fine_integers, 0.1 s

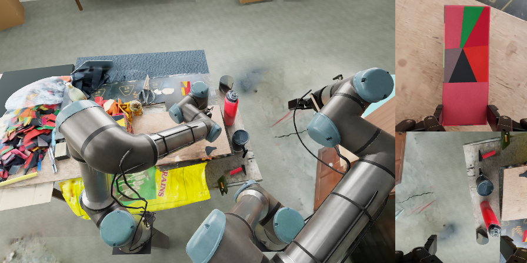R 371 -366 424, 46 0 -89, 1 100 1, 87. L 499 8 77, -1 1 -100, 50 -87 -1, 63. Camera -83 24 1046, 50 -1 -86, -2 -100 0
37128,-36575,42388,233,26640,121,8748,49893,830,7698,-30272,-8117,93,6329

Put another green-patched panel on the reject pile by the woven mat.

37127,-36574,42391,233,26640,120,8757,50610,1045,8042,-30285,-8125,79,2967
